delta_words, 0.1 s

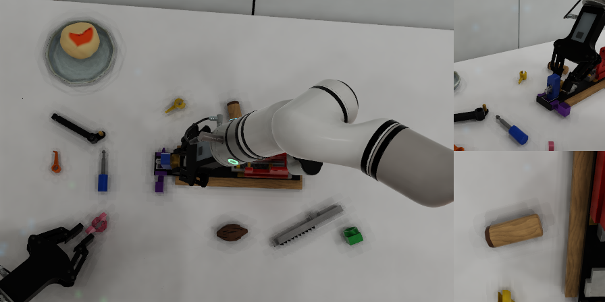R -68 873 169, -51 86 2, -4 0 -100, 22. L -215 879 57, 58 50 64, 73 1 -68, 16. Camera 910, 0 98 21, 100 0 0

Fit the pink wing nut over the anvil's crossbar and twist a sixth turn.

R right 0 close 10 L right 8 down 4 away 5 tipaway 0 close 1
